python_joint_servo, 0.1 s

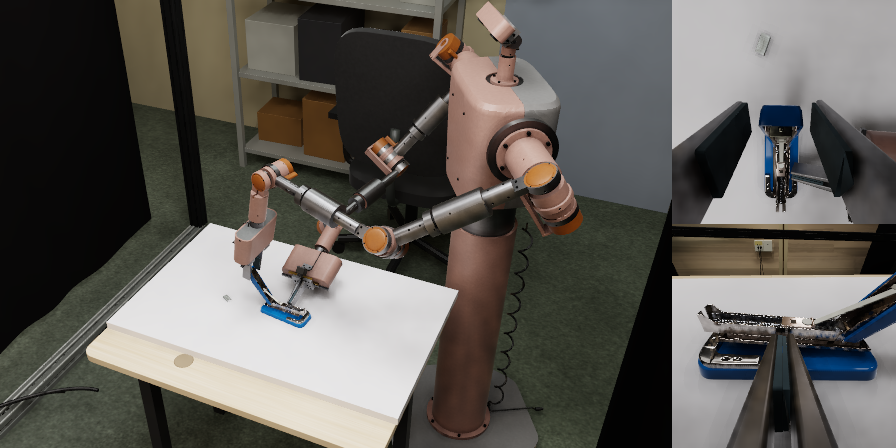R joints 131 -93 -144 -53 75 19 -48, 544 127 25, 52 79 -34, 84 -55 1, 0. L joints -148 -102 142 -49 -35 87 -13, 645 92 111, 14 -10 -99, -55 -83 1, 39. Camera 586 1622 1294, -9 -82 -56, -99 11 0
right.servo_j([2.294, -1.616, -2.516, -0.930, 1.317, 0.330, -0.835])
right.gripper.move(0.000)
left.servo_j([-2.575, -1.783, 2.481, -0.861, -0.616, 1.520, -0.232])
left.gripper.move(0.039)

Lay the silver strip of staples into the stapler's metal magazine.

left.servo_j([-2.605, -1.773, 2.467, -0.917, -0.625, 1.566, -0.250])
left.gripper.move(0.037)
